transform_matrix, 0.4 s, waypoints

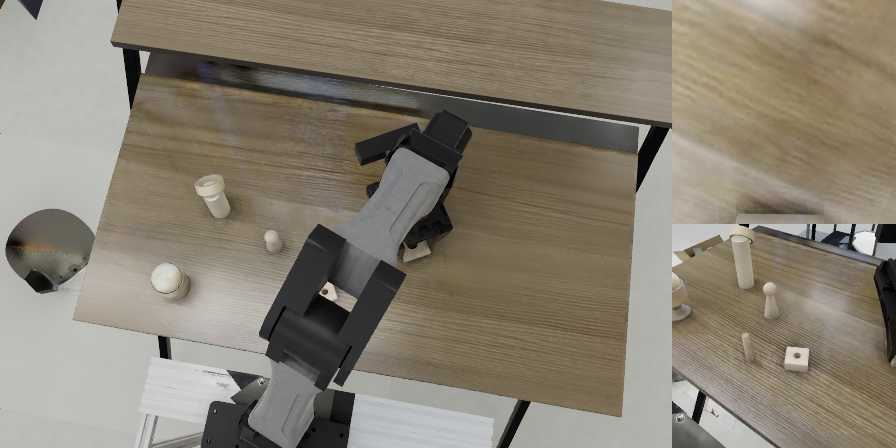R 299 -150 12, -2 1 -100, 50 -86 -1, 40. Camera 67 -74 969, 25 5 -97, 18 -98 0
matrix: 0.863 0.504 -0.017 0.299 0.505 -0.863 0.007 -0.150 -0.011 -0.015 -1.000 0.012; gripper: 0.040

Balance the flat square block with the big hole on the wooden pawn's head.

matrix: 0.912 0.410 -0.005 0.294 0.410 -0.912 0.008 -0.121 -0.001 -0.010 -1.000 0.090; gripper: 0.028
